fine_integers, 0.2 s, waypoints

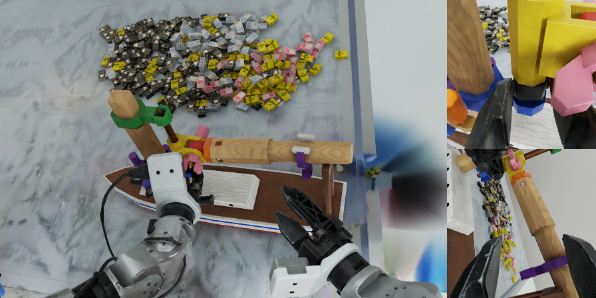R 275 -122 163, 72 70 2, 23 -26 94, 49. L 368 47 120, 96 13 -27, 14 -99 0, 27. Camera 0 -198 717, 53 25 -81, 14 -97 -21
27476,-12235,16345,10855,16820,19910,4910,36758,4687,11994,-24287,-1635,-18502,2745

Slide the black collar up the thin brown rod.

27469,-12230,16334,10858,16819,19912,5042,36682,4704,12054,-24302,-1614,-18509,0
